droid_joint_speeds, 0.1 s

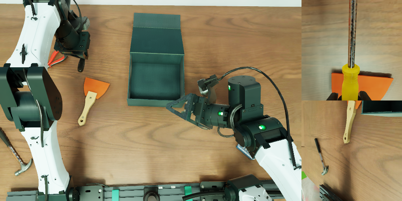R joints 14 61 38 -26 -46 40, 232 -75 189, 25 82 -52, -1 -54 -84, 97. L joints -1 134 123 -79 10 8, 457 223 111, -1 -16 -99, -13 -98 16, 15. Camera 63 29 785, 32 -4 -95, -3 -100 4

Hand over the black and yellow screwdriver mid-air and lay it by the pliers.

[0.00, 0.00, 0.00, 0.00, 0.00, 0.00, 0.00, 0.03, 0.10, -0.24, 0.37, -0.10, 0.04, 1.00]
